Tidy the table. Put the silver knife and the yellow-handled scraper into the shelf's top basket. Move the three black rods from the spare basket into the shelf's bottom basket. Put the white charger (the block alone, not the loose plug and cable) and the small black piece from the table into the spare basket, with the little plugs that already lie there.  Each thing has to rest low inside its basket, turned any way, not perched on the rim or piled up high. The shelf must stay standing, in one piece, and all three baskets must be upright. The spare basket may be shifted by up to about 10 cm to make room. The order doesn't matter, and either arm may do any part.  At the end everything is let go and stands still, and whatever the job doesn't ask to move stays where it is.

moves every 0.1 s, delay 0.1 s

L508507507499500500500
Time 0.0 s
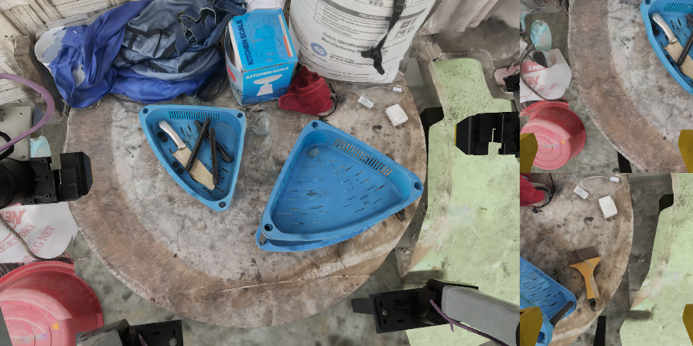C570 R605634315496588547600500508094 L426635295495590543599500512094

L517514514498500501500
L525521520497499501493
L526524524496498501493
L523525526497495501493
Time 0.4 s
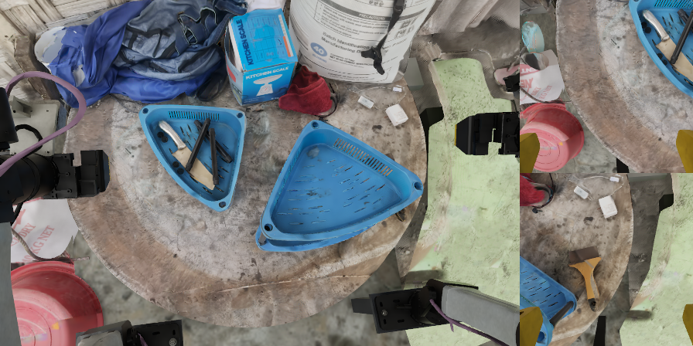C570 R605634315496588547600500508094 L434640299497592540600501507088

L521524526497494502500
L522524526497494502494
L523523526498495502500
L523524526497495502494
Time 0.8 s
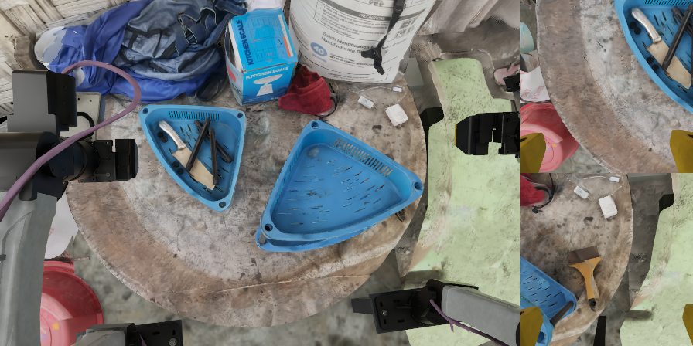C570 R605634315496588547600500508094 L441647306495593536600502507082

L523525524497495502500
L523524525497495502494
L524523525498495502500
L525521525498495502494
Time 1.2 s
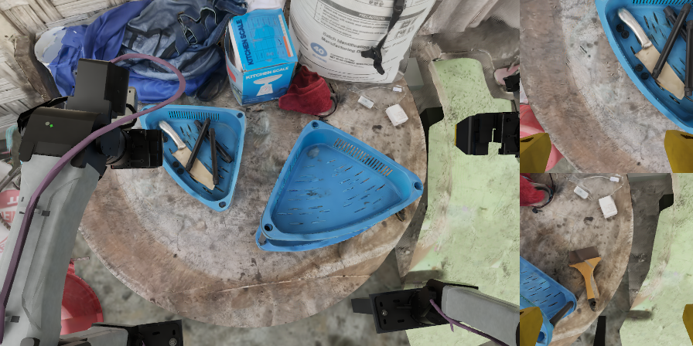C570 R605634315496588547600500508094 L450656313493595531600505508075

L525519527499495502500
L525517528500495502495
L525518527499496502500
L525518526499496503494
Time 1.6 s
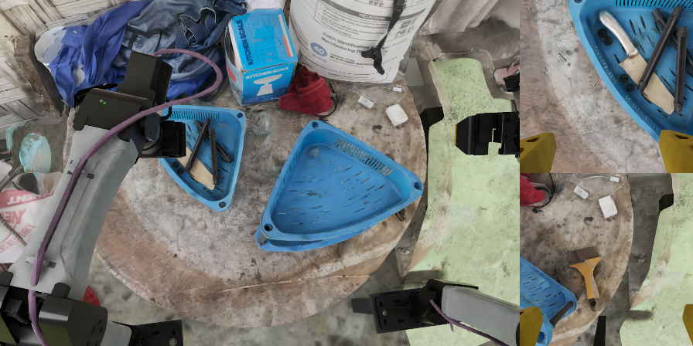C570 R605634315496588547600500508094 L459664321491596527599507509068

L526519526498496503500
L526519525498496503494
L526520524498496502500
L525521522497497503495
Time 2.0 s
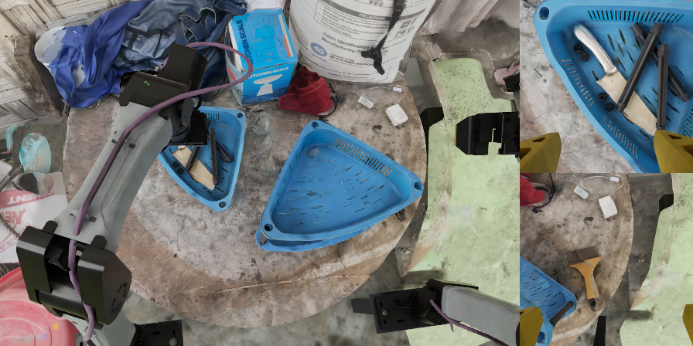C570 R605634315496588547600500508094 L468671329489596524599509509061

L525522521496497503500
L516515512497497503500
L513514508496497503500
L511512506496497503500
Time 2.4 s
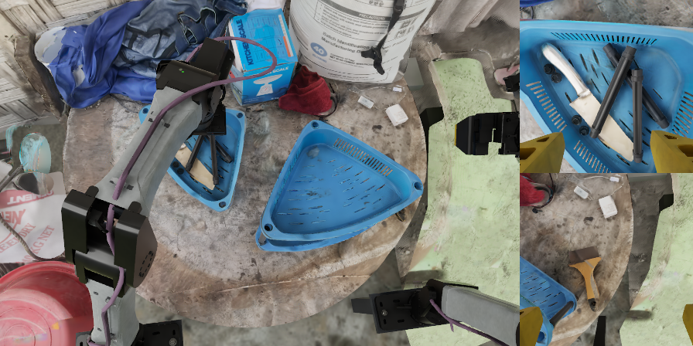C570 R605634315496588547600500508094 L476678337488597523599510509057

L513512510496497503500
L509512504495498503500
L507512500495498504492
L505510498495498504492
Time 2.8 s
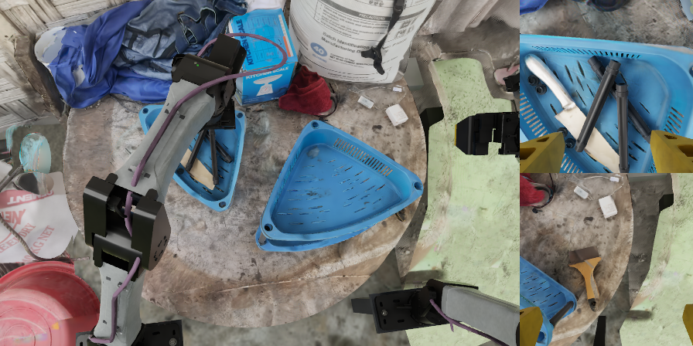C570 R605634315496588547600500508094 L480681341488597522599510510055

L506508500496498503500
L505509499496498503500
L504509498495498503500
L504509498495498503500
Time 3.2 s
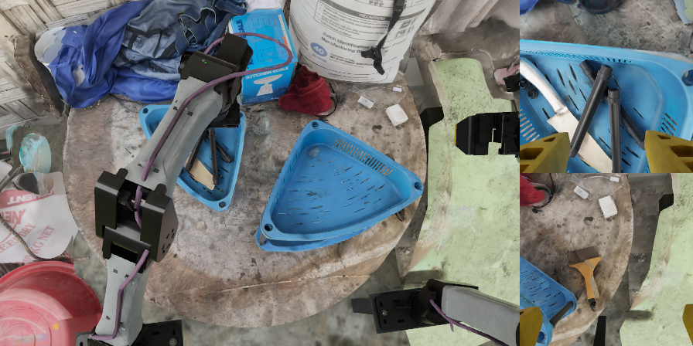C570 R605634315496588547600500508094 L483682343488597521599510511050

L504509498496499503500
L504509496496499504500
L502507494496499504500
L500505495496499503500
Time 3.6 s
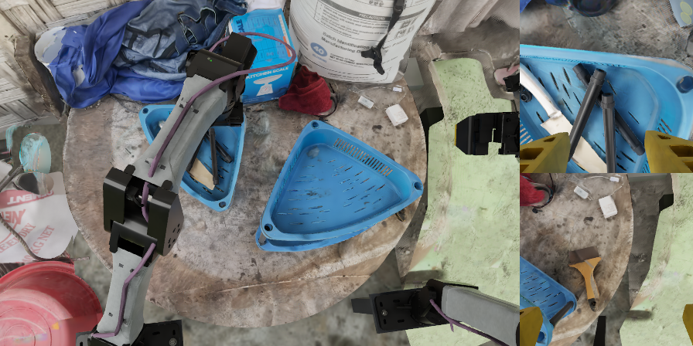C570 R605634315496588547600500508094 L484684344487597520599511511050

L498504494496499503500
L497504494497498503500
L498505494497499503500
L498505494497499503500
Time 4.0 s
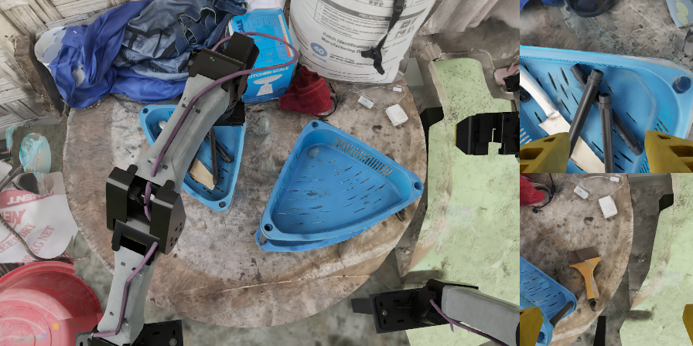C570 R605634315496588547600500508094 L485684344487597520599511511050

L498505494497499503500
L499504496497499502500
L499502498
L500499500
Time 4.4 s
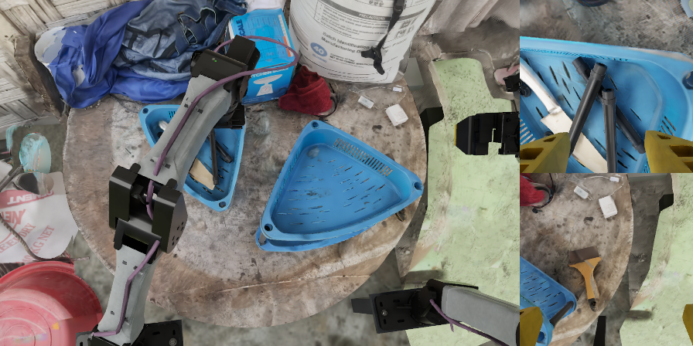C570 R605634315496588547600500508094 L484686343484597517598514511050

L500498500
L500498500
L500498501
hold
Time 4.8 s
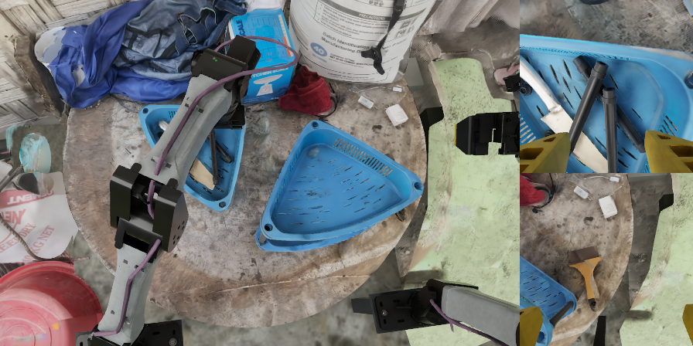C570 R605634315496588547600500508094 L484686343484597516598514512050

hold
L499510501498500507483
L497522501495500514483
L497522500494500513491
L495528494493499512492
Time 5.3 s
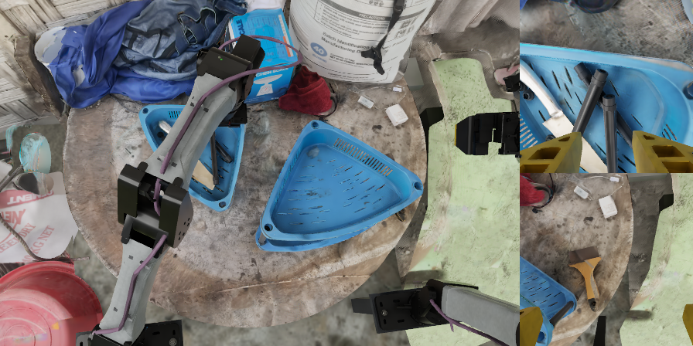C570 R605634315496588547600500508094 L485688345479596516597520511033

L491524492493499510493
L491519496496499508500
L494516498497499506500
L495516498498499504500
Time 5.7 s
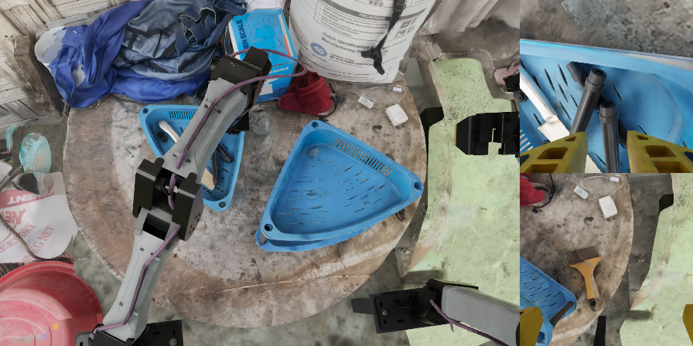C570 R605634315496588547600500508094 L484695344470595511595529510026

L497514498499499503500
L498513498
L498514499
L499513500
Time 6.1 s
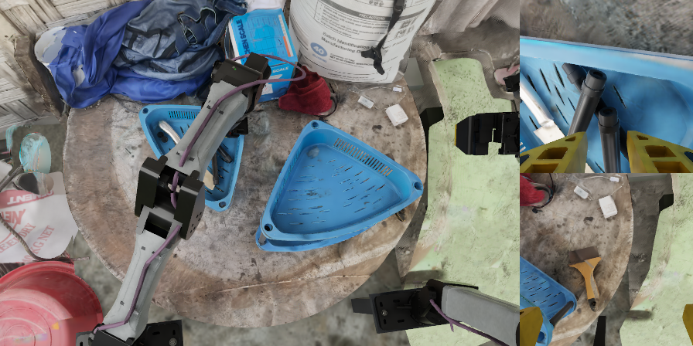C570 R605634315496588547600500508094 L483698343468594509594531510026

L499512501
L499510501
L499507501
L499505500
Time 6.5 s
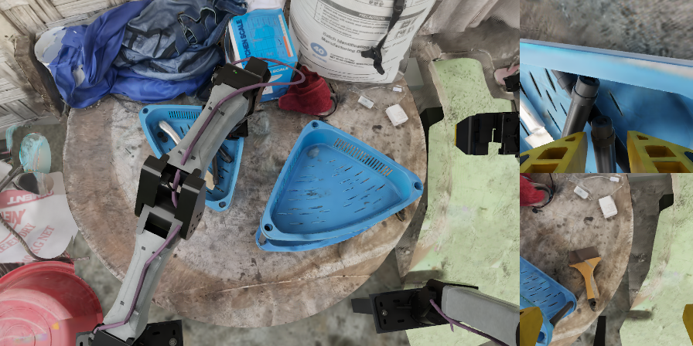C570 R605634315496588547600500508094 L483701343467594509594532510026

L499502500
L498503499
L498503499
L498502499
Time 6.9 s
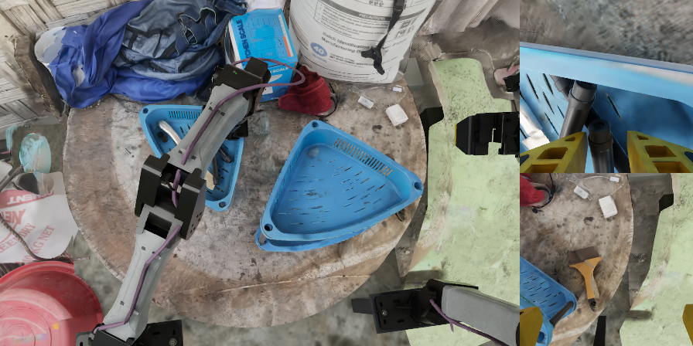C570 R605634315496588547600500508094 L483702344467594509594532511026

hold
hold
hold
hold
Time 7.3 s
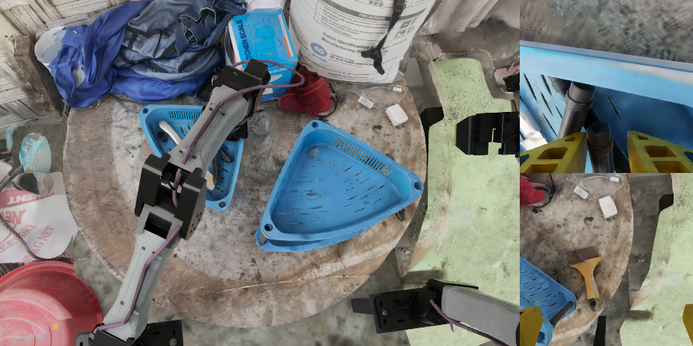C570 R605634315496588547600500508094 L483703343467594509594532510026

L500498500
L500498500
L500497500
L500496501
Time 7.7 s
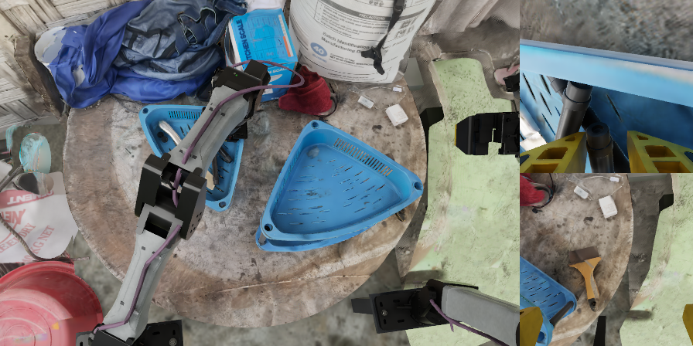C570 R605634315496588547600500508094 L483703343467594509594532511026

L500496501
L500496501
L500497501
L500497501
L500497501
L500497501
L500497501
L500497501
L500497500
L500498500
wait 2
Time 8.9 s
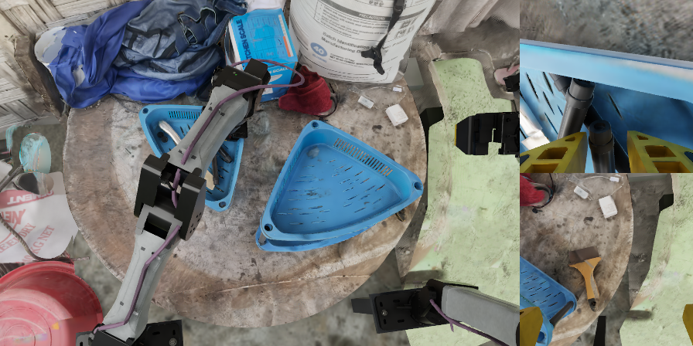C570 R605634315496588547600500508094 L483702343467594510594532511026

L500502499
L500502500
L500502499499500500494
L500502499499500500494
L500502499499500500488
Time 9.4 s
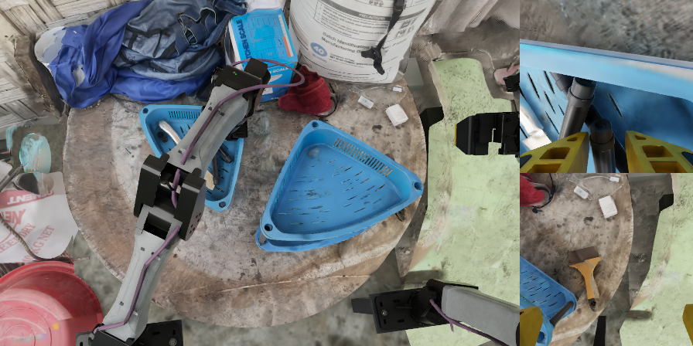C570 R605634315496588547600500508094 L483702343467594510594532511022

L500502500499500500488
L500502500499500500490
L500502500499500500492
L500503499499501500495
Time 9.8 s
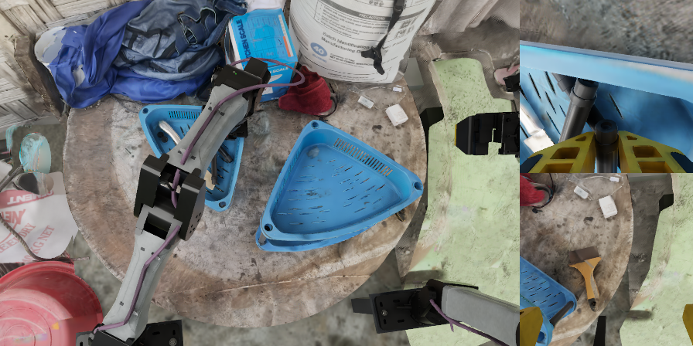C570 R605634315496588547600500508094 L483701344467594510594532511014

L500505498498501500495
L497492494498500500504
L494479491
L495466487499501498500
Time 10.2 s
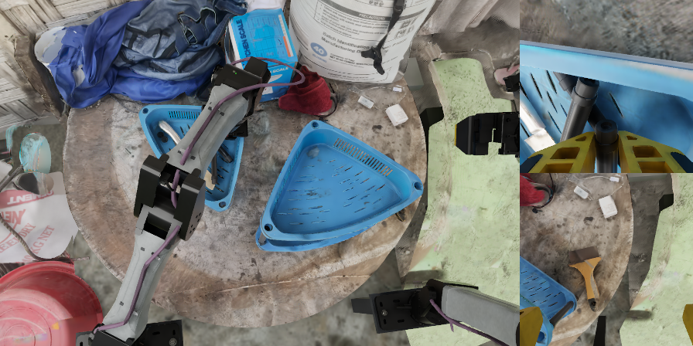C570 R605634315496588547600500508094 L483701343467594510594532511014

L498453485501502494500
L506448482503503486500
L512451480504504480500
L518462481504505475500
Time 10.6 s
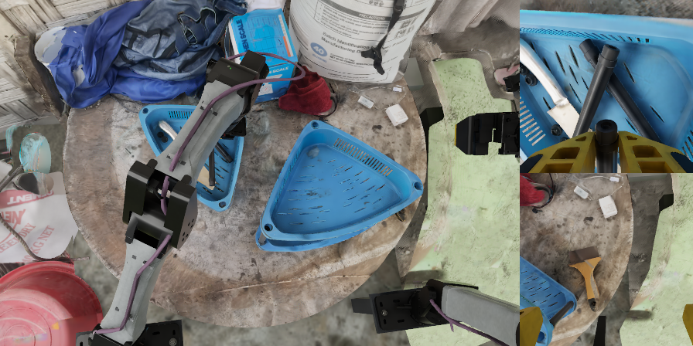C570 R605634315496588547600500508094 L483688337474596510596525510014

L524471486504506472500
L528478489505507470500
L531480491505507469500
L532482490506507468500
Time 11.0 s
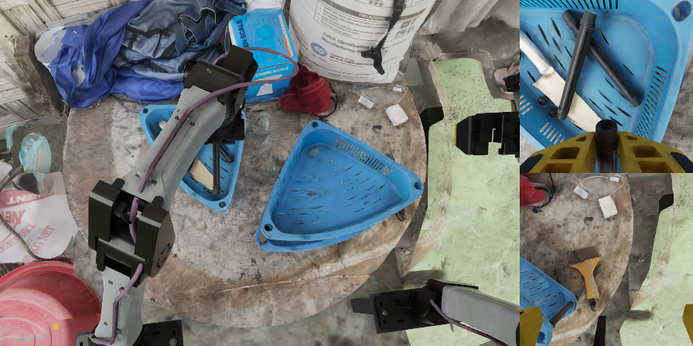C570 R605634315496588547600500508094 L487681331495599511600504507014

L533481492507507467500
L533484492508507467500
L534485494509507467500
L535488494509507466500
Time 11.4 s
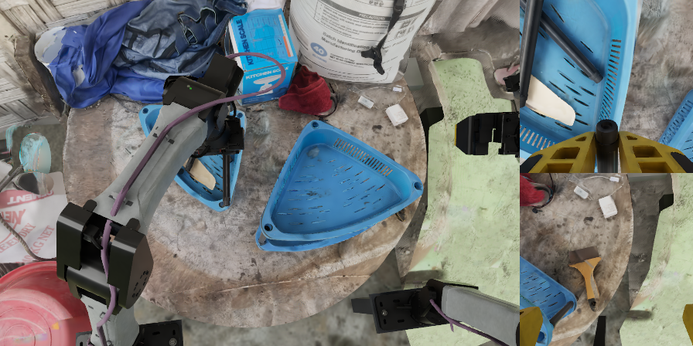C570 R605634315496588547600500508094 L493679324522597512597478504014

L535488495510507466500
L535488495511507466500
L535487496511507465500
L534487497511506466500
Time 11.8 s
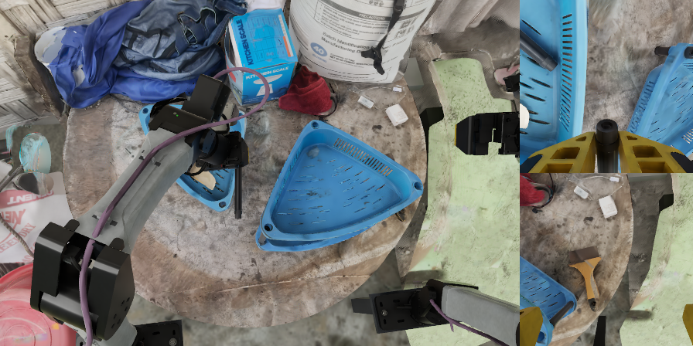C570 R605634315496588547600500508094 L499681318547587513588453499014

L531486500511505468500
L527485502511505472500
L521481506510504478500
L518480506510503481500
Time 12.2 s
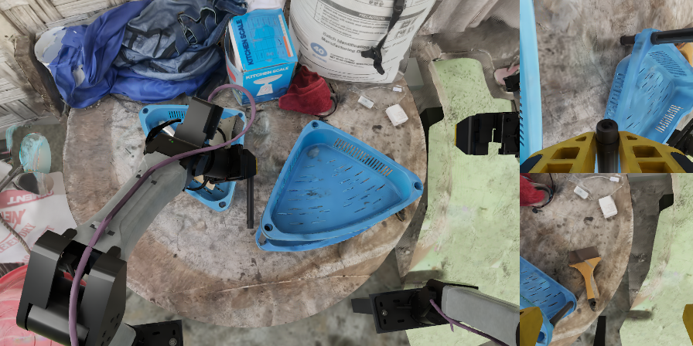C570 R605634315496588547600500508094 L506683314567573513574432495014

L516481504509503483500
L514485500508503483500
L514486499507503484500
L514486499508504484500
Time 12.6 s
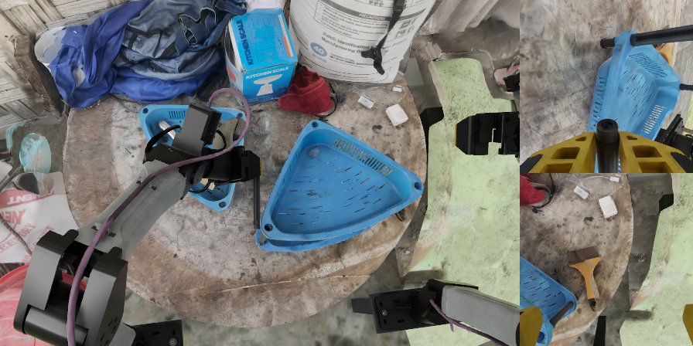C570 R605634315496588547600500508094 L509683314574566515567426493014

L514485500508504484500
L512483501508504487500
L509482502507503489500
L507482503507503492500
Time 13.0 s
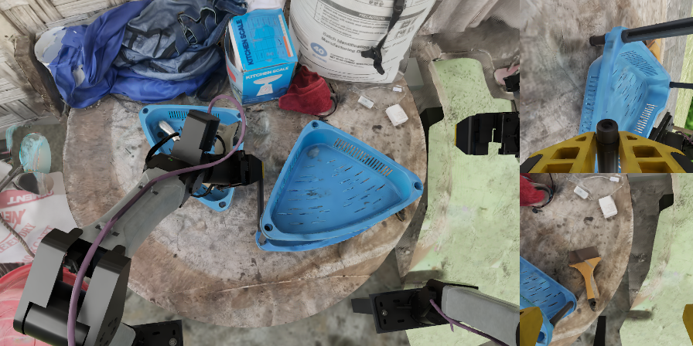C570 R605634315496588547600500508094 L511684313579559515561421492014

L506485501506503493500
L505486500506503494500
L505486500506502494500
L504488501505502495500
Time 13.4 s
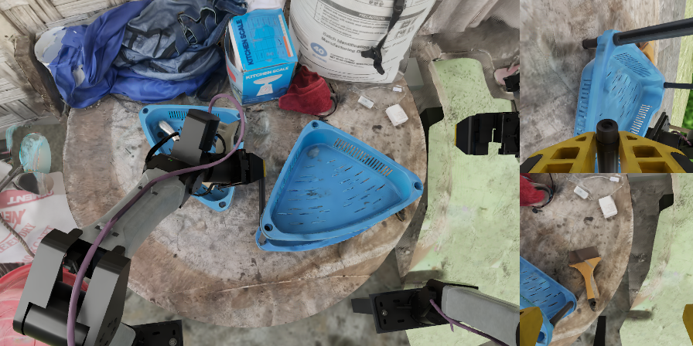C570 R605634315496588547600500508094 L512682313581556515558419490014

L503491502504501496500
L502496502502501498500
hold
hold
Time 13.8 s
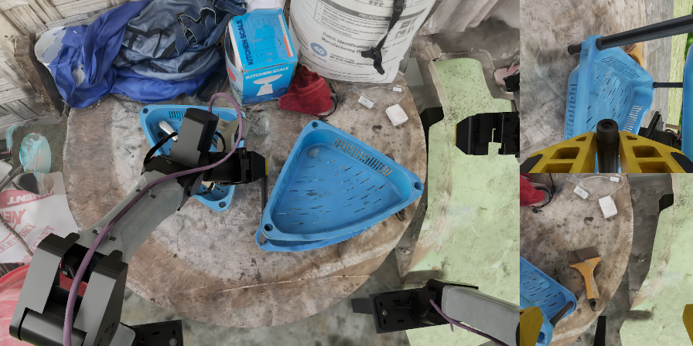C570 R605634315496588547600500508094 L513679314583553516555418486014

hold
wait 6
L509508496504500500500
L518515492507499501500
L518515493508499501500
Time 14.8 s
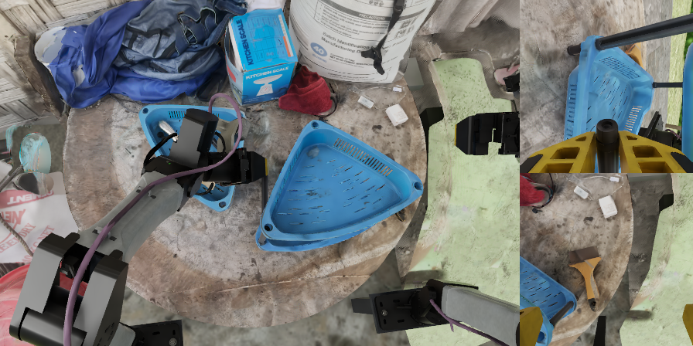C570 R605634315496588547600500508094 L513681313583553517555418485014

L522510495511500500500
L520505502515500499500
L519506502515500500500
L516506502512500500500
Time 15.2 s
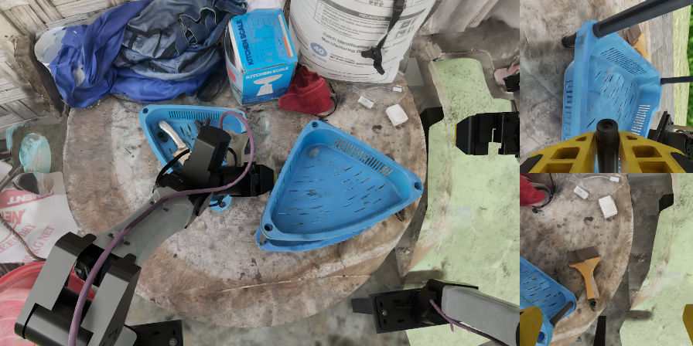C570 R605634315496588547600500508094 L518685310583552519555419478014

L514506503514502500500
L512507503514503500500
L512509500515505501500
L511508499513505501500
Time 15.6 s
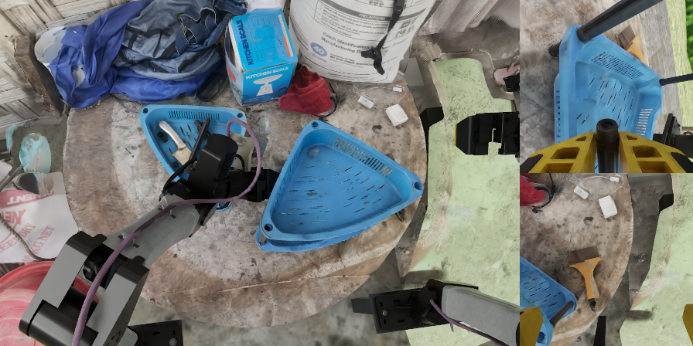C570 R605634315496588547600500508094 L521685310584548523553421469014

L511507499515506501500
L511507500517506501500
L512508498518507501500
L510507499515506501500
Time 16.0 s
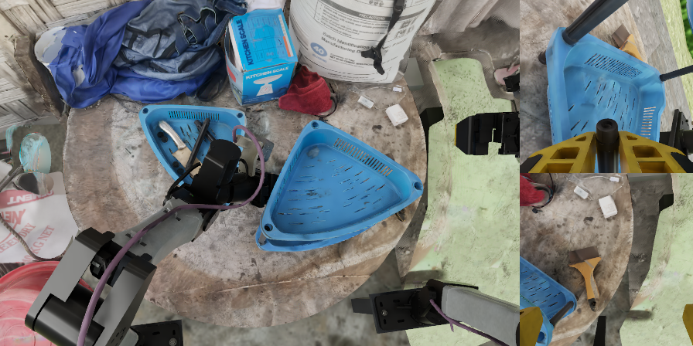C570 R605634315496588547600500508094 L524686309586545524551426456014

L507505500511504501500
L505504502508502501500
L504505501505501501500
L504506500504501501500
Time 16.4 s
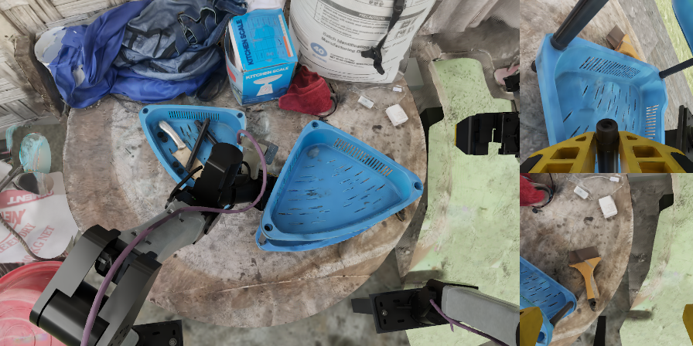C570 R605634315496588547600500508094 L525686309587543525549429450014

L504507499503501501500
L503507499
L502504500
hold
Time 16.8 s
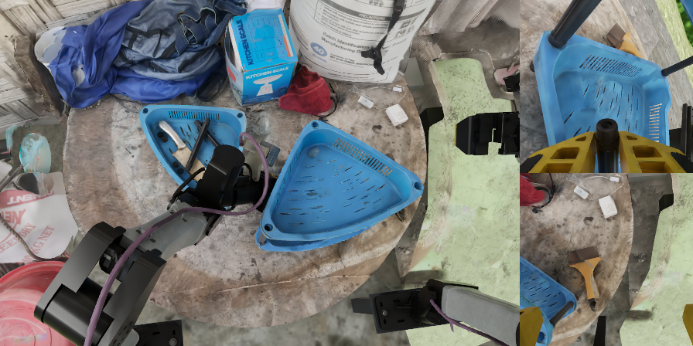C570 R605634315496588547600500508094 L526688309587543525549430448014

hold
hold
hold
hold
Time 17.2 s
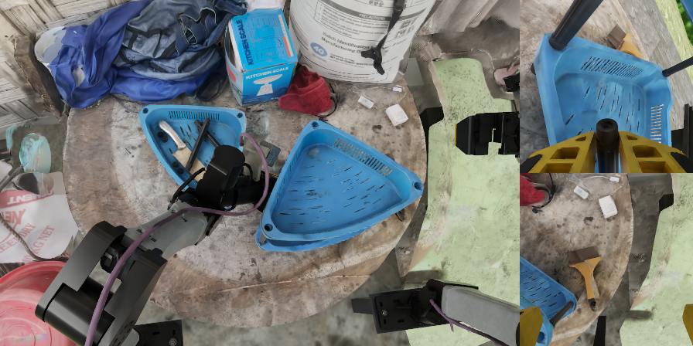C570 R605634315496588547600500508094 L526688309587543525549431447014

L500500499499500500514
L500500499499500500509
L500500499499500500505
hold
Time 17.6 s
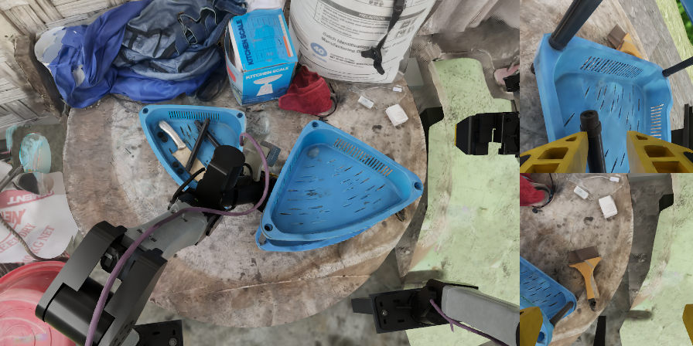C570 R605634315496588547600500508094 L526688309587543525549431447024

hold
hold
hold
hold
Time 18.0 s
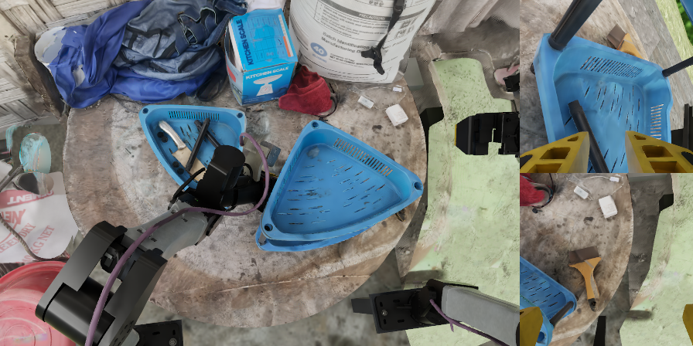C570 R605634315496588547600500508094 L526688309587543525549431447023

hold
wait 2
L490492504
L480484509
L471474513
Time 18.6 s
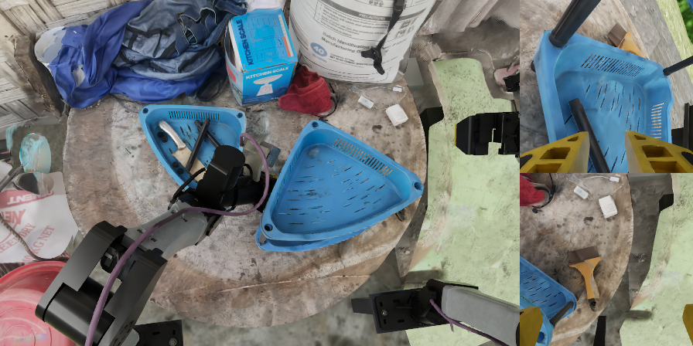C570 R605634315496588547600500508094 L525688308586544524550430448023

L466463518503500499500
L466462521505501504500
L467469520504501510500
L470483519502500518506
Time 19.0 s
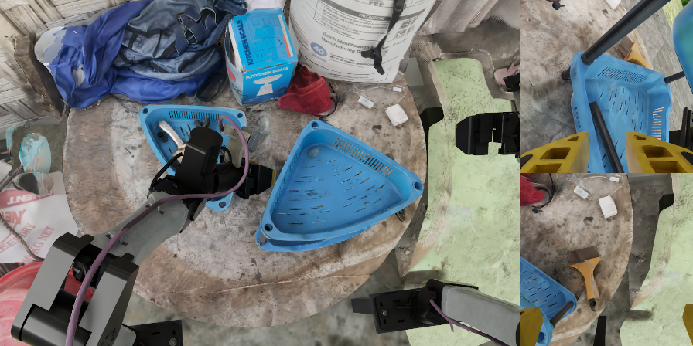C570 R605634315496588547600500508094 L514679316584546528554432450023

L472495517501498523506
L472504516500497527507
L470509517500495529500
L468513520500494531500
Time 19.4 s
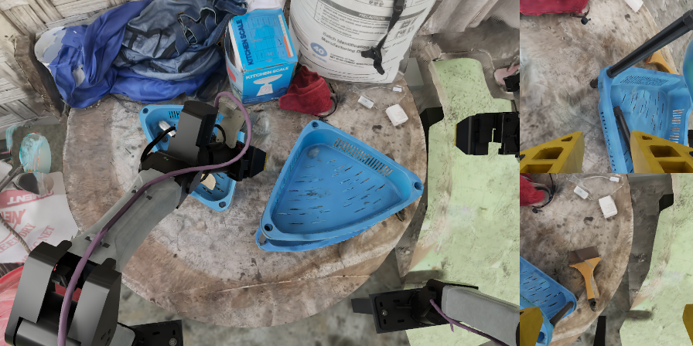C570 R605634315496588547600500508094 L509676322575559530565444449031

L467518520499493532500
L467519520498493532505
L467517519498493532505
L466514520499493532505
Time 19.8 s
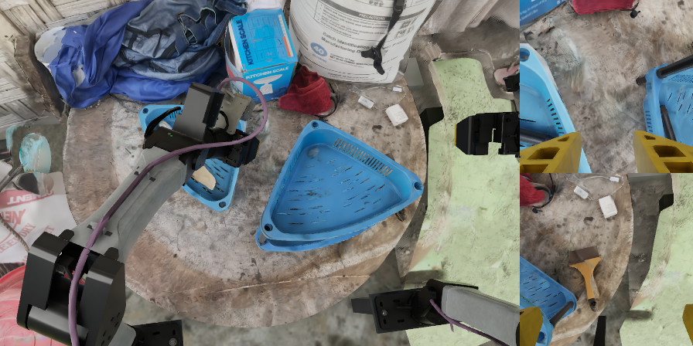C570 R605634315496588547600500508094 L502678329553577535581464454035

L468512519499494532500
L469511518499494532500
L468511518499494532500
L467510517499493533506
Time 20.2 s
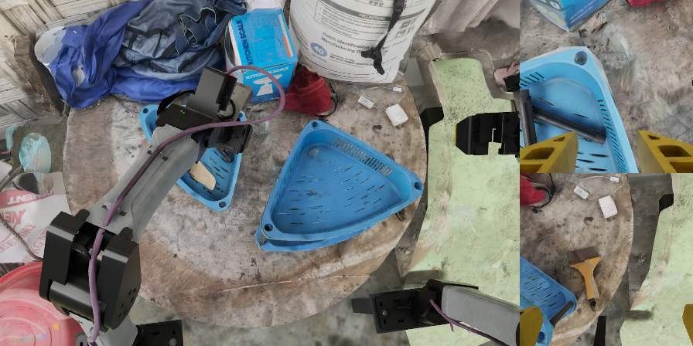C570 R605634315496588547600500508094 L495681337525589538591491460039

L466509517499493533506
L473506511499495525500
L474505509499496523500
L475504508499496522500
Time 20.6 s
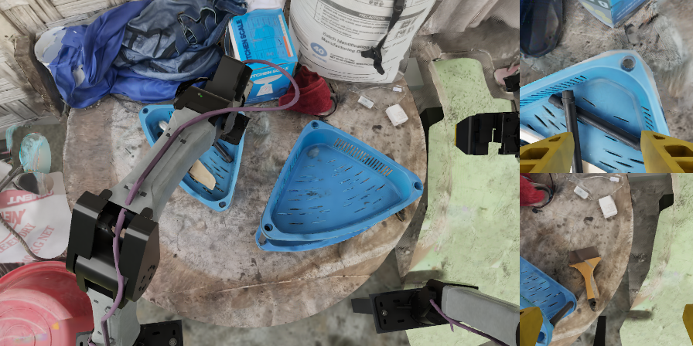C570 R605634315496588547600500508094 L489683342503592539593512465044

L477503511499496521500
L482502507499497516500
L483502504499497515505
L484501503499498514505
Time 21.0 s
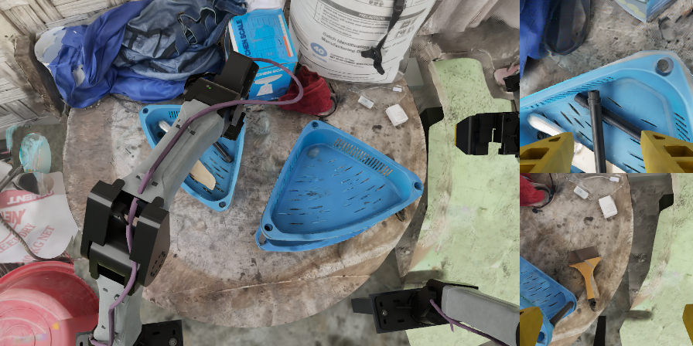C570 R605634315496588547600500508094 L485684345488591539591526468045

L486500506500498513500
L486501506499498513500
L485501506499498513500
L486501506499498513500
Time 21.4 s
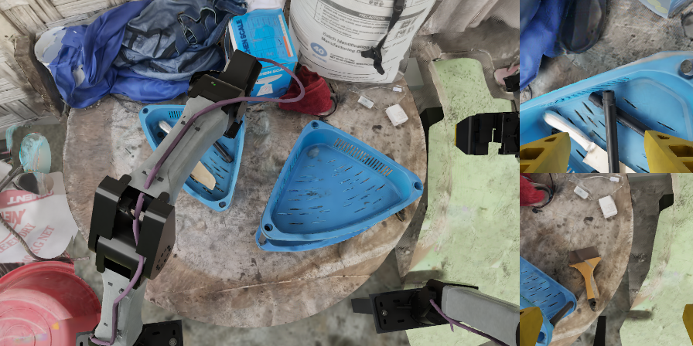C570 R605634315496588547600500508094 L483685347479590539589534470049

L488500503499499511500
L490500500499499509500
L492499499499500507500
L493499499499500505500
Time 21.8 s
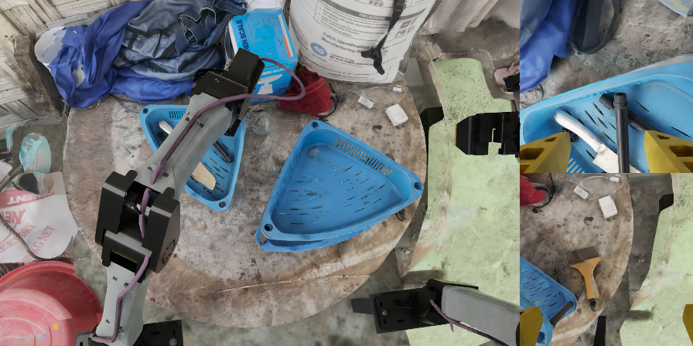C570 R605634315496588547600500508094 L481685349473588539587540471049

L494499499499500504500
L494499499499500504500
L495500500499500504500
L497500500
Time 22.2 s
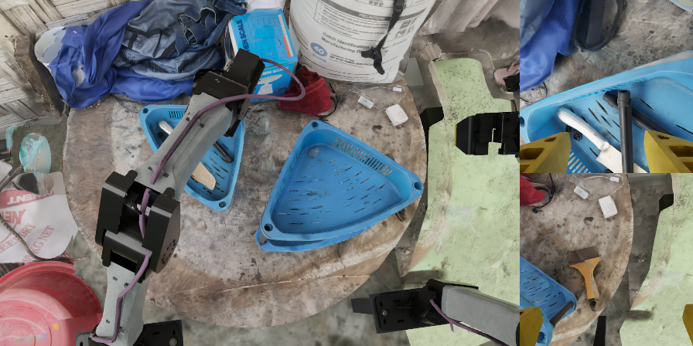C570 R605634315496588547600500508094 L480685348471588538586541471049

L498501500
hold
hold
hold
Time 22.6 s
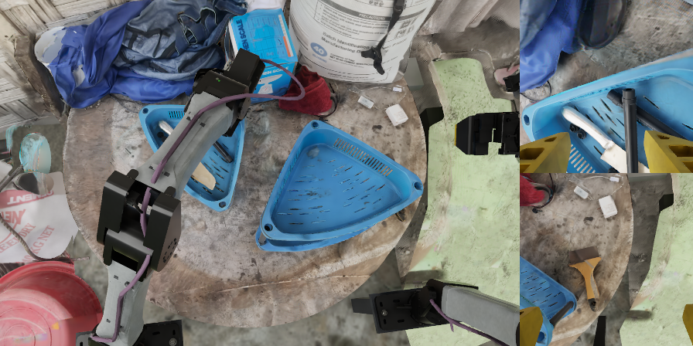C570 R605634315496588547600500508094 L480685348469587538585543470049

hold
L500513502500499499494
L499525504500499499494
L499525504500499499491
L497530503500499499490
L497527505500499499493
